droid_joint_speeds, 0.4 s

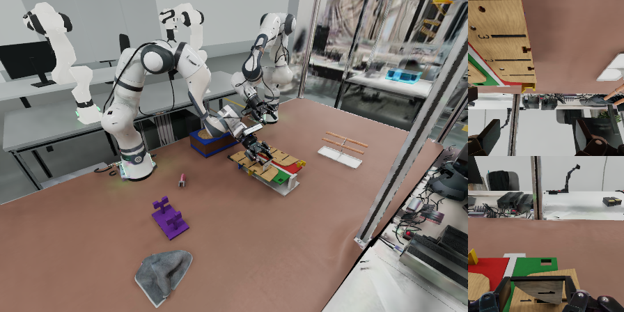R joints 54 26 1 -120 -109 130 144, 496 -51 147, 90 6 -43, 8 -100 1, 65. L joints -68 -5 -3 -146 79 124 48, 336 144 240, 84 7 -53, -7 100 1, 85. Camera 1050 -716 775, -63 52 -58, 64 77 0

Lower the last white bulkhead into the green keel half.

[0.00, 0.01, 0.00, 0.00, 0.00, -0.01, 0.01, 0.36, 0.00, 0.00, 0.00, 0.00, 0.00, 0.00, 0.00, 0.00]
